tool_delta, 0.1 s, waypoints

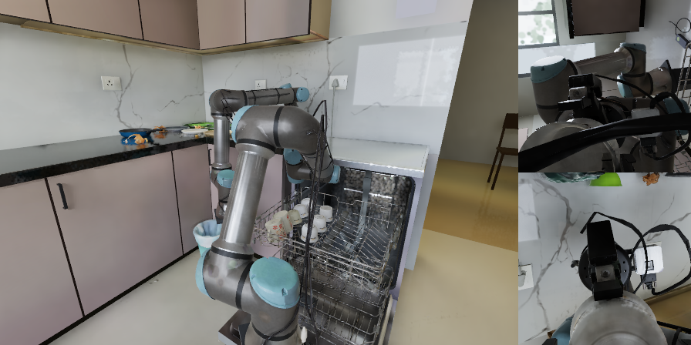R 161 123 1234, 8 -34 94, -100 0 9, 87. L 169 149 1265, -11 21 -97, 17 97 19, 9. Camera 1115, 0 30 95, 100 0 0

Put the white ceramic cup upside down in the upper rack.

R500500501500501500496 L500499500500500500492
